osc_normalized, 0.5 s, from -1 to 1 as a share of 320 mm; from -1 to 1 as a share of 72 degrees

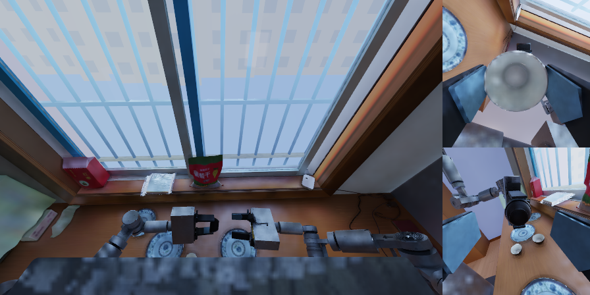R 300 -57 256, 7 100 -4, 93 -8 -37, 78. L 309 40 238, 8 -99 -10, 35 -7 94, 59. Base. Camera 71 2 880, 74 -1 -68, 0 -100 1

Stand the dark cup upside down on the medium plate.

[0.001, 0.017, -0.004, 0.000, 0.000, 0.000, -0.86, -0.018, -0.038, 0.029, -0.062, 0.024, 0.016, -0.16, 0.000, 0.000, 0.000]
